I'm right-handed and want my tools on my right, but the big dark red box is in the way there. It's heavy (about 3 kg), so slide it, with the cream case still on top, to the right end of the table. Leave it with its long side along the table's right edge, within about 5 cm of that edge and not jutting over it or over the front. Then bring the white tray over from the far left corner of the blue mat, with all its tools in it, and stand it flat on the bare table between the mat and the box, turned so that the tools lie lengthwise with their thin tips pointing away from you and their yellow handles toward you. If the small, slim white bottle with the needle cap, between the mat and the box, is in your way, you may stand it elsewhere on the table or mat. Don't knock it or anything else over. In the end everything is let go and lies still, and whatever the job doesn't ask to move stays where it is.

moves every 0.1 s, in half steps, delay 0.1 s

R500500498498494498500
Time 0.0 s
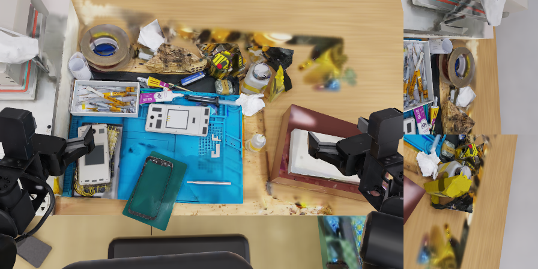C574 R573668304478560577596499528107e573657188 L438665304513556582599498485107e421662189

R497500496493486497500
R499502494489476496500
R499502494487468494500
R503502493484460489500
R500502490483454487500
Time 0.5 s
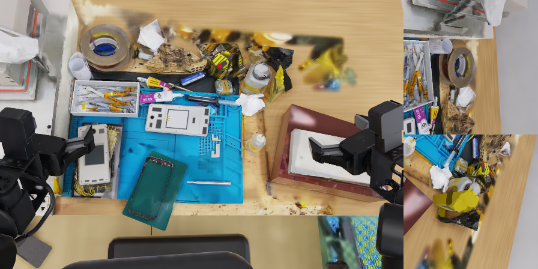C574 R571669302465567565588500547107e584652191 L438665304513556582599498485107e421662189

R502504487483452485500
R501508484480452483500
R499508482482450481500
R498508480486450480500
R500512478488450480500
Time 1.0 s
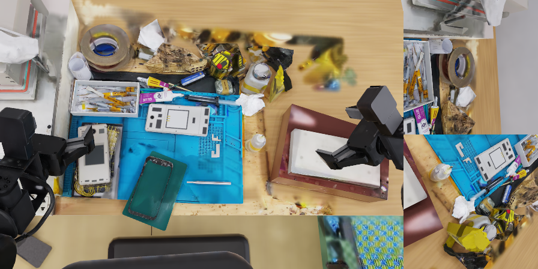C574 R570669299453581535558499581107e607635199 L438665304513556582599498485107e421662189

R500512478488450480500
R502512477490452478500
R501512475491452475500
R499514474495450476500
R499514474497450476500
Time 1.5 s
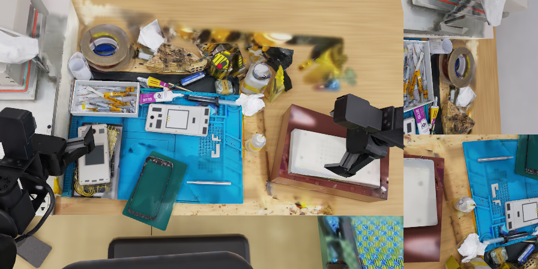C574 R570671293460591508516498599107e618618208 L438665304513556582599498485107e421662189

R501516471497450476500
R501516471499450476500
R500518469502450477500
R498516468504450477500
R498518468506450478500
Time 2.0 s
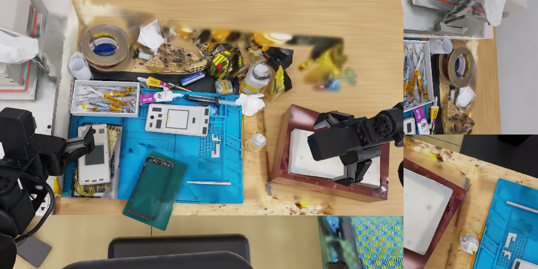C574 R570675286483599496465498594107e622606214 L438665304513556582599498485107e421662189

R496518466506450480500
R497520466507450484500
R496520466508448488500
R495522464505448493500
R495522462503446495500
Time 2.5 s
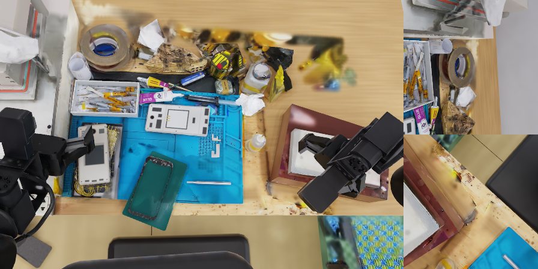C574 R569680277498600499425499566107e622603214 L438665304513556582599498485107e421662189

R497524464502448498500
R497526464500450498500
R501522471500456498500
R501518473500464498500
R501514482500474500500
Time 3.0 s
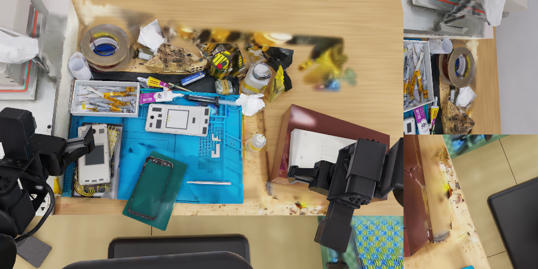C574 R568686270500600501404500529107e622602215 L438665304513556582599498485107e421662189

R499510486498482500500
R501506494500492498500
hold
hold
hold
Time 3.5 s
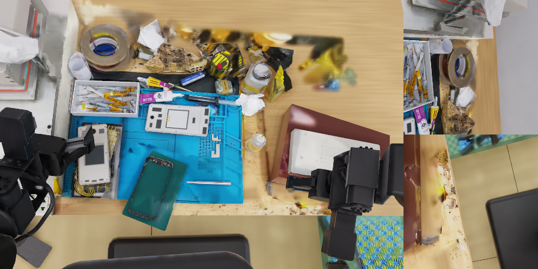C574 R568687268500600500402500522107e622599217 L438665304513556582599498485107e421662189

hold
R500514500
R500528502
R505548503
R507562505
R513562502
R510558500
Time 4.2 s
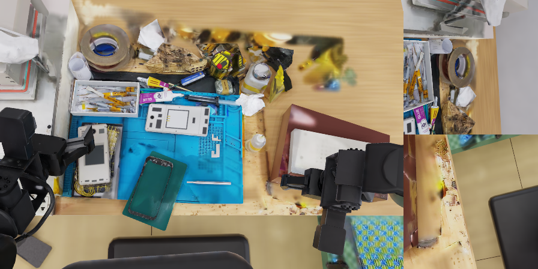C574 R568699270499600501402499522107e620588232 L438665304513556582599498485107e421662189

R506538509
R505522515498502498500
R503508526500506500500
R505502538502510500500
R508500549504514499500
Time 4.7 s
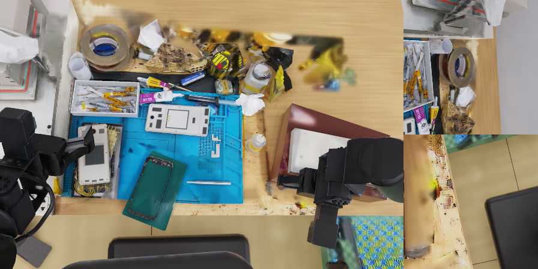C574 R568704272499600498403500524107e616585244 L438665304513556582599498485107e421662189

R508500553506514497500
R508498551506516497500
R508498551504518497500
R510498553504518497500
R512498553506518497500
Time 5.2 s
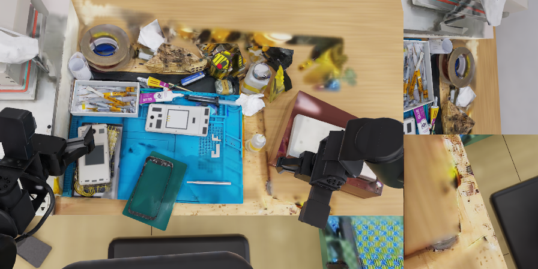C574 R568704280499600497407500536107e614585248 L438665304513556582599498485107e421662189

R512498553506518497500
R512498553504518499500
R514498552504518499500
R516498552506518497500
R518498552506518497500
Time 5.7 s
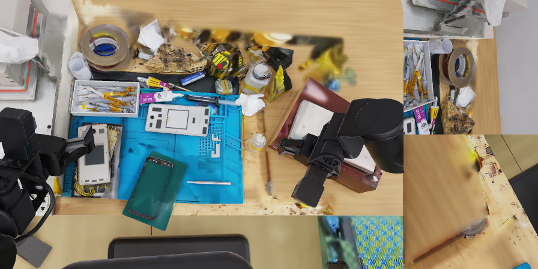C574 R569704290499600498413500550107e612585253 L438665304513556582599498485107e421662189

R518498552504518497500
R520498551504518497500
R522498551504518497500
R524498548504520497500
R524498548505520495500
